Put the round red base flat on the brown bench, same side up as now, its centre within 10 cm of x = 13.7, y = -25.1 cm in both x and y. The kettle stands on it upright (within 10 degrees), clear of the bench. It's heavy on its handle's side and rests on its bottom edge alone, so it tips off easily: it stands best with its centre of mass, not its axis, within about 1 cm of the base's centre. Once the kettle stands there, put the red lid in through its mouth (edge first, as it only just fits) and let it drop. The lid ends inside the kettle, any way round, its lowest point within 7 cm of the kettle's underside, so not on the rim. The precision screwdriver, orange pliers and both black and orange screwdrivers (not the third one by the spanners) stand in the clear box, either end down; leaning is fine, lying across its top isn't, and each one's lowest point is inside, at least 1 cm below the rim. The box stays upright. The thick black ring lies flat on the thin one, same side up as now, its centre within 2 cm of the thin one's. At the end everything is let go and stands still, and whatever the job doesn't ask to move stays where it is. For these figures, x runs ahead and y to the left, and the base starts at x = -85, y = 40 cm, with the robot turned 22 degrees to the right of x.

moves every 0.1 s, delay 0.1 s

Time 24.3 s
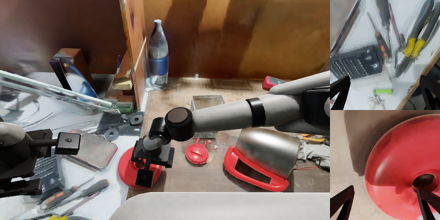C546 R492633314501600500402501518082e577549303 L429596290495600499526500403089e427508209

R499509496
R500510497
R501508497
R498505498
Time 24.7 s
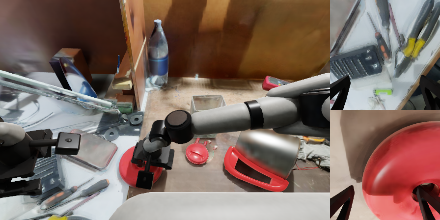C546 R493636314501600500402501518082e576551303 L429596290495600499526500403089e427508209

R497505497
R497506497
R497504496499499501460
R498502497499499502460
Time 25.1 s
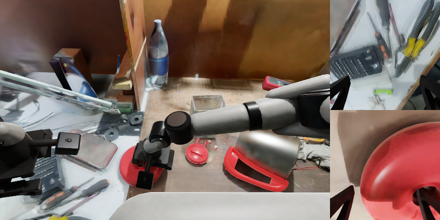C546 R492637314501600500402501518075e576551303 L429596290495600499526500403089e427508209

R499502497499499501460
R499502497499499501460
R498501497499500501460
R499502497499500501460
